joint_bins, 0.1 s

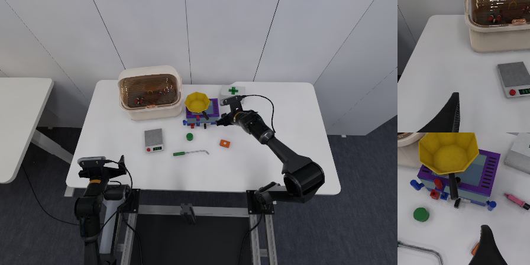R joints 28 77 -55 -13 34 16, 334 -159 249, 58 24 -78, 35 -93 -2, 48. L joints 0 0 -28 6 63 -3, 109 329 286, 85 10 -51, 9 -99 -5, 99. Camera -175 -42 1079, 45 2 -89, 1 -100 -2

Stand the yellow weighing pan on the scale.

132 142 122 127 123 130 104 128 128 128 128 128 128 255
